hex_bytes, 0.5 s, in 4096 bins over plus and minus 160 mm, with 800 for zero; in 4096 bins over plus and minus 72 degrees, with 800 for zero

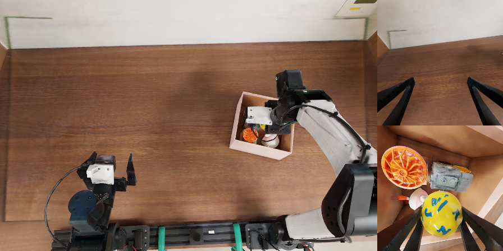R 272 700 285, 2 98 20, 3 -20 98, 56. L -220 636 150, 0 30 95, 99 10 -3, 99. Camera 794, 0 93 36, 100 0 0

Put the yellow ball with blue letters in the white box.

7FA7FF7FF7FF80880140F80080080080080080000F
